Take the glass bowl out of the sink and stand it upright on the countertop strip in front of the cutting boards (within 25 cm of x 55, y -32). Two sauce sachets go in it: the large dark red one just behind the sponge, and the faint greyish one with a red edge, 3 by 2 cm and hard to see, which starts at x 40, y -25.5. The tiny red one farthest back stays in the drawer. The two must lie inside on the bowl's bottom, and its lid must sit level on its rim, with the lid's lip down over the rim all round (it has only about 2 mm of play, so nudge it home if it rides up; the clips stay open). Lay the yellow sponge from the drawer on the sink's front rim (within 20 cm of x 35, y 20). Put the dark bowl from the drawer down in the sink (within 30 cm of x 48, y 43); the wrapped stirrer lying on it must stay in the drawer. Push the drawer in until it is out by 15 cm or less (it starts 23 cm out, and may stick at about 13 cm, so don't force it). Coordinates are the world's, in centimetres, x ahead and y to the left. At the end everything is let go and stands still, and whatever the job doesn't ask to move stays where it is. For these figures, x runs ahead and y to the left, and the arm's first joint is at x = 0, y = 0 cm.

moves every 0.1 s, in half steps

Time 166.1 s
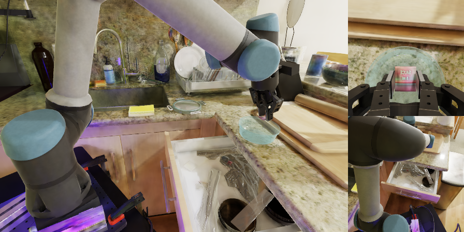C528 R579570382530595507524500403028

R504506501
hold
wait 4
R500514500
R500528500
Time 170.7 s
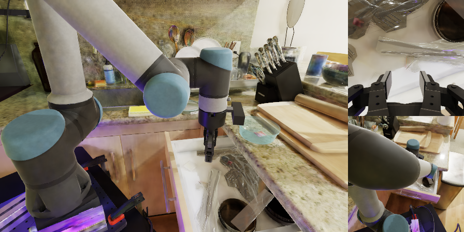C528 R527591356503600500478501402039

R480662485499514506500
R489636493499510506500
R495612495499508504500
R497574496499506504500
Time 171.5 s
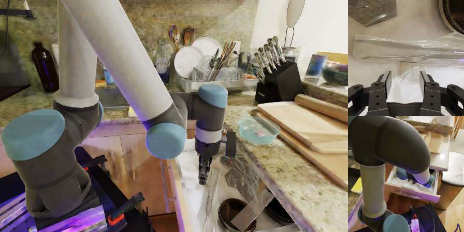C528 R525614354500600500472500404039

R498504498
hold
hold
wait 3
R500508500500504498491
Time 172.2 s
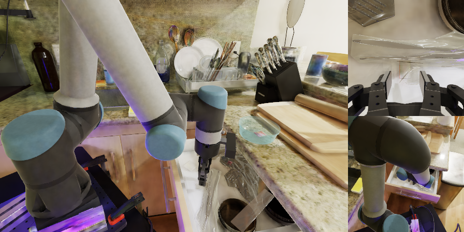C528 R524615354500600499472499404039

R500516502502508498491
R500524502502510498491
R499532504502510500490
R499532504500508500500
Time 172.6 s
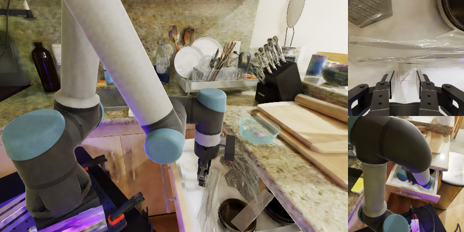C528 R524617354500600500468500405030

R499532504
R500524502
R500516502
R499510504
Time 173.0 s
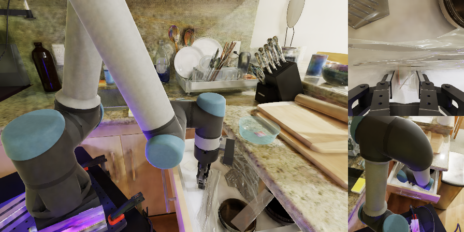C528 R524620354500600500466500406029

R499504504
R499502504
hold
hold
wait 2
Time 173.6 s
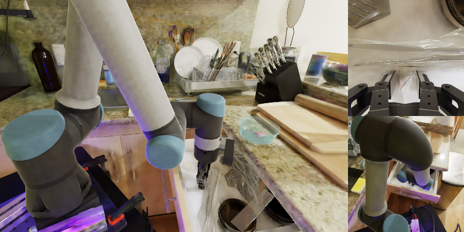C528 R524620354500600500467500406029

R500502500502500500472
R500502500502500500472
R500502500502500500472
hold
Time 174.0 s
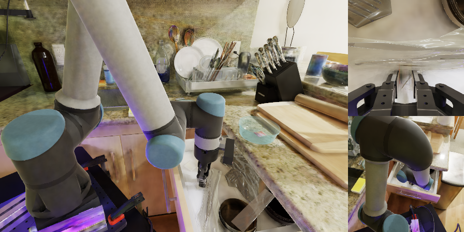C528 R525620355501600500467500406018

R500500500500500500482
R500500500500500500483
R500500500500500500483
R500500500500500500483
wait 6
R500480500500498500490
R500462500500496500490
R506414503500490500490
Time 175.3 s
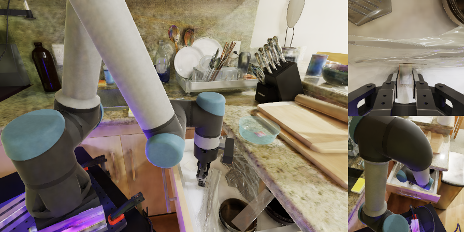C528 R524619355500600500467500406017

R511370506500484500490
R536336517500478500490
R557316530500474498490
R587314548500464498490
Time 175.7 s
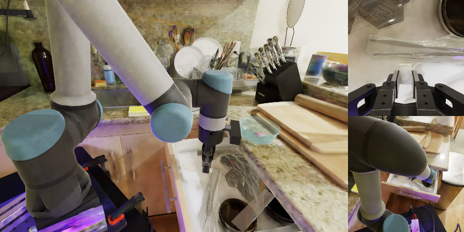C528 R527602357499600500475500403017

R611316561500456498490
R635330576500452498490
R652340584500448498490
R664356592500446498490
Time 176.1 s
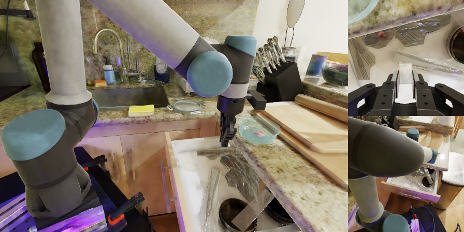C528 R542582365499600500494500400017

R669368596500442500490
R658392589500450500490
R643412583500456500490
R609452562500468500490
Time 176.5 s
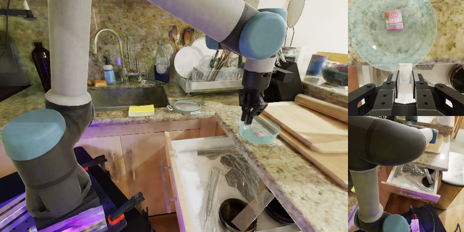C528 R561569375499600500516500401017

R581486545500478498490
R551514529500486498490
R530532516500490498490
R517528508
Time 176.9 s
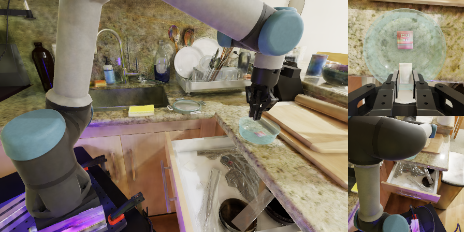C528 R568569380499600500523500403017

R510520503
R506510501
R504504501
hold
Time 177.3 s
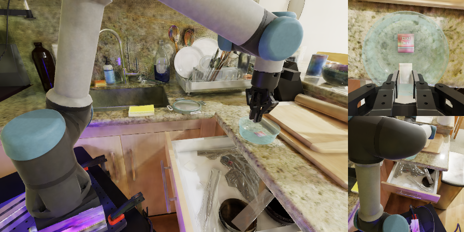C528 R569571380500600500524500403017

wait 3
R500514498
R500530498
R498554500
R496572499
R496576499
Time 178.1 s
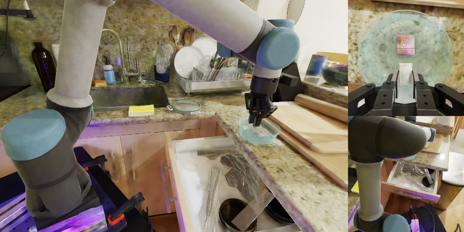C528 R569577380500600500524500403017

R496576499
R496564499
R498554500
R498538500
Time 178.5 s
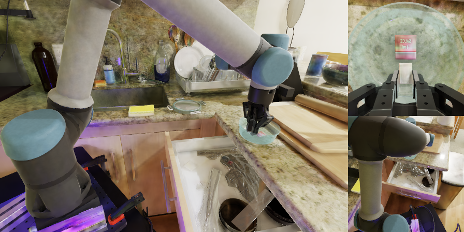C528 R569584380500600500524500403017

R498524500
R498514500
R498506500
hold
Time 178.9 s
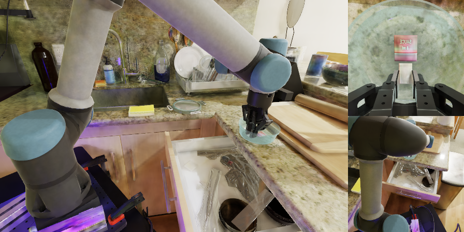C528 R569587380500600500524500403017

hold
hold
hold
R500498500498502500514
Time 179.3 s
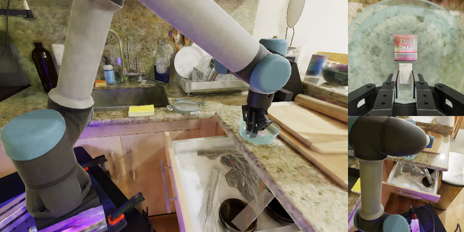C528 R569587380500600500524500403017

R500498500498502500509
R500478500498500500509
R502458498500498500509
R499416494
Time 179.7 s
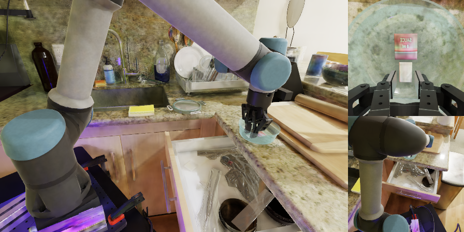C528 R568586380499600500524500403026

R495380489500494500500
R480382465502490500500
R465396441502488498500
R442448402502484498500
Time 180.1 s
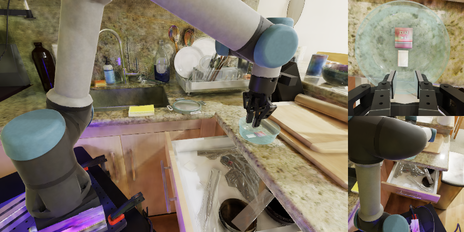C528 R566573377499600500527500404026

R422498369502480498500
R407550347504480501500
R396588335504480501500
R393612333504480501500
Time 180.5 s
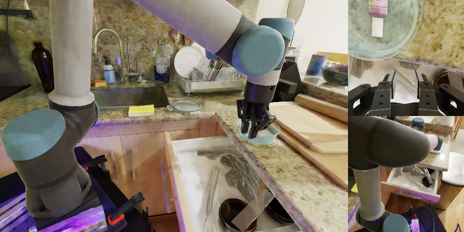C528 R556577360499600501535502406026

R393626333504480501500
R399628346502482500500
R406628357502482500500
R426618388502486498500
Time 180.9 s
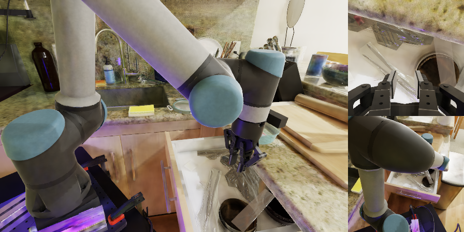C528 R544592342498600502542503409026

R442612416502490498500
R463596445500494498500
R478582469
R488556482
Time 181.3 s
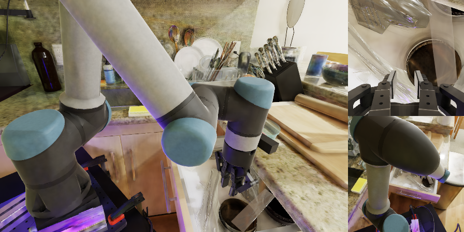C528 R538604334498600503545503411026

R495536489
R497520494
R499510494
R499504496
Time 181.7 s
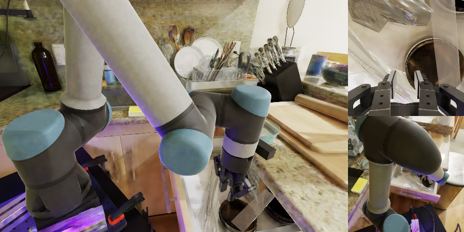C528 R538608334499600502546503411026

R501502496
R501502496
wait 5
R500508502
R501520504
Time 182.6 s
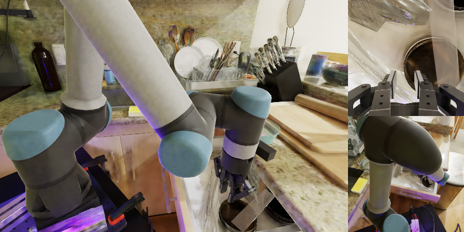C528 R538608333499600502545503411026

R501530504502500502500
R501538506
R501540506
R501540506
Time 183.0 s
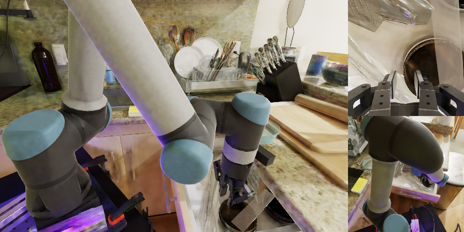C528 R538612333498600503545503411026

R501530506
R501520506
R499512506
R499506506
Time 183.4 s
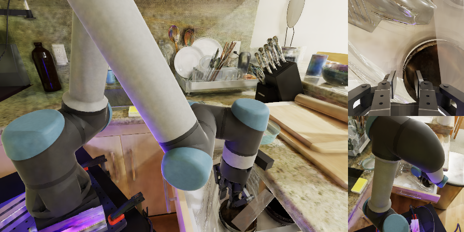C528 R538615333498600503545504411026

R499502504
hold
hold
hold
hold
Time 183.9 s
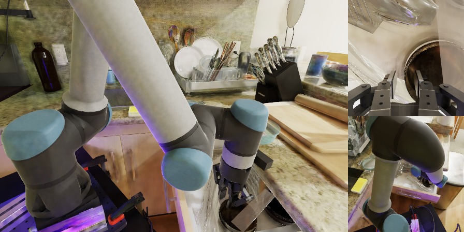C528 R538616334498600503545504411026

R500498500500498500474
R500498500500498500474
R500498500500500500474
hold
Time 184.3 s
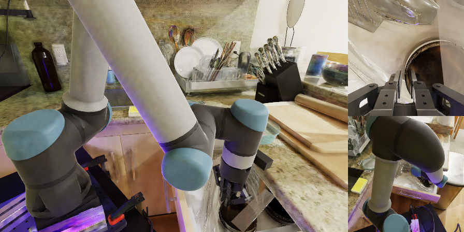C528 R538616334497600503546504411010

R502498500500500500488
R502498500500500500494
R502500500500500498494
R502484500500500498494
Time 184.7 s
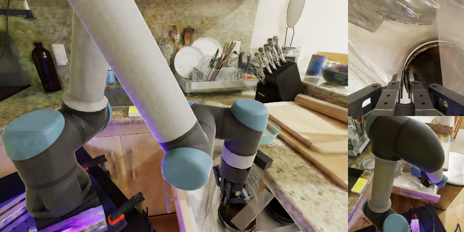C528 R538615334497600503546504411007

R502470500
R495458507513500510494
R488450515526500519494
R483446524540500531494
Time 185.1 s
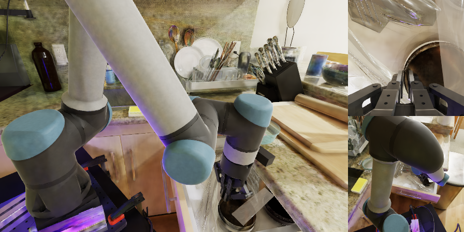C528 R537611335494600508546509412007

R478444529551500539494
R476442533557500544494
R475440535561500546494
R478446529553500541494
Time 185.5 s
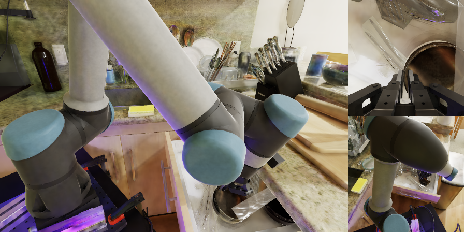C528 R535605339478593529542536417007

R481454526548502536494
R488468517533502526494
R493482509522502517494
R496492501511502509494
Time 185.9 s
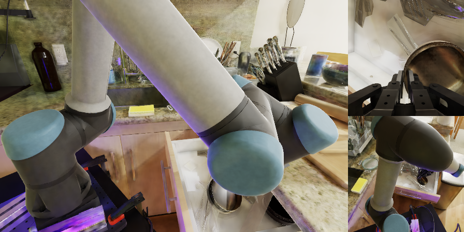C528 R533600342467584543537553424007

R498498498505500505494
hold
R501502496
R501502496
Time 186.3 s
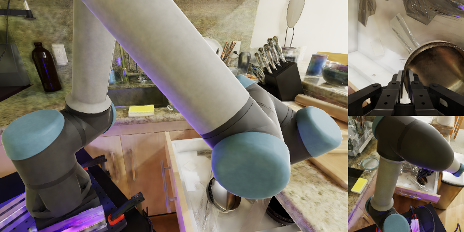C528 R533600342466583544536555425007

hold
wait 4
R493488505
R487478508
R462462545496502498494
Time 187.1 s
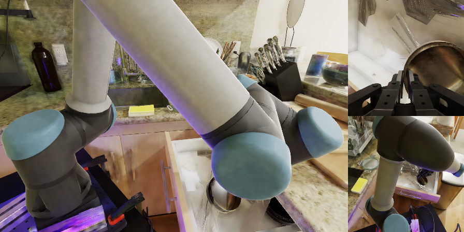C528 R532599342466583544536555425007

R437448583493502495494
R413442630489502493494
R394438664485502488494
R381440688483502488494
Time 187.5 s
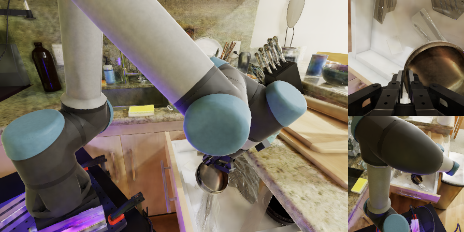C528 R524593355468585541536551422007

R375442702482502486494
R370444707482502486494
R368446711482502486494
R368446711484502486494
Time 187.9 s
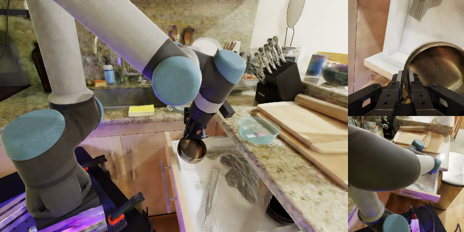C528 R509586379474590534538542418007

R368446713483502488494
R366446713483502488494
R366446713483502488494
R366446713483502488494
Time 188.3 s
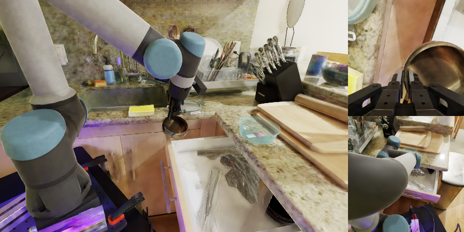C528 R494580404479594528539534415007

R366446711484502486494
R366444711484502486494
R366444711484502486494
R366446713484502486494
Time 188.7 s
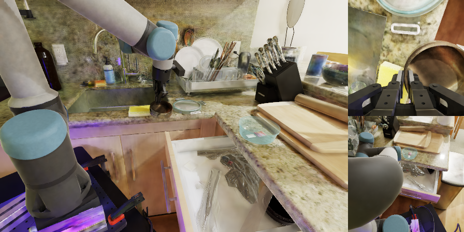C528 R481574426483596522540527412007

R368448713484502486494
R370470713482502486494
R372490713480502485494
R386528695481502488494
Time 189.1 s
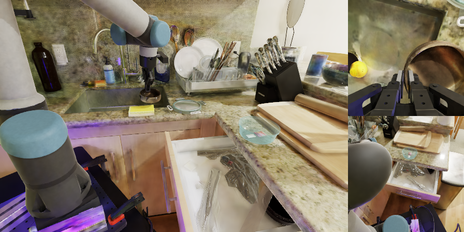C528 R465569455490599514540517410007

R401560675485502488494
R420596647487500490494
R438624623491500493494
R455646599493500493494
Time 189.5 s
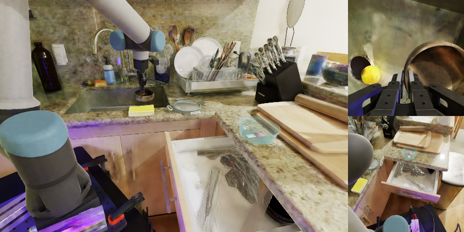C528 R456577472494599508540510409007

R467660580495500495494
R477668568495500495494
R482672560495500495494
R485670555495500495494
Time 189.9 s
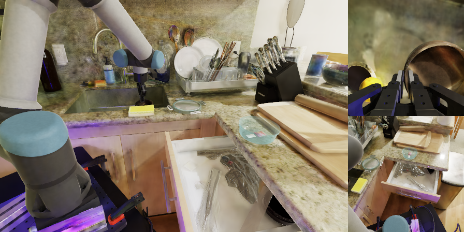C528 R452598482496600506540507409007

R485668553495500495494
R488642543
R490616533
R491586521
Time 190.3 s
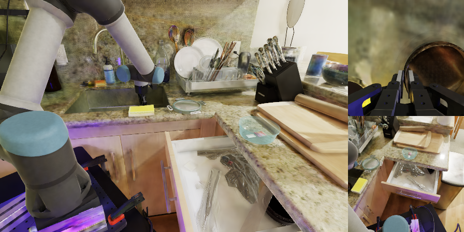C528 R452616487497600504540504408007

R492564513
R493542507
R494526503
R496514503
